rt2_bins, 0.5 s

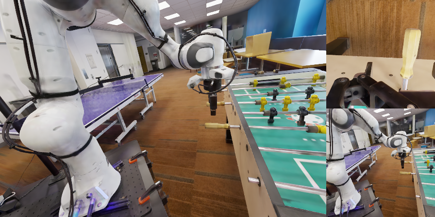R 573 -36 190, -2 0 -100, 68 73 -1, 87. Camera 167 -439 489, 32 85 -41, 89 -42 -19

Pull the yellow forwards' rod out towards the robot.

0 128 128 129 128 128 127 1
